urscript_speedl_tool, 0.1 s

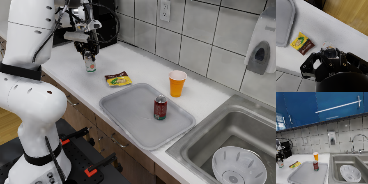R -270 601 1159, 2 100 2, -93 2 37, 58. Camera 724, 0 58 81, 100 0 0

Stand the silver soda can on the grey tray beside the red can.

speedl(in_tool([0.005, -0.002, 0.001, 0.00, 0.03, -0.01]), a=5)
rq_move(203)
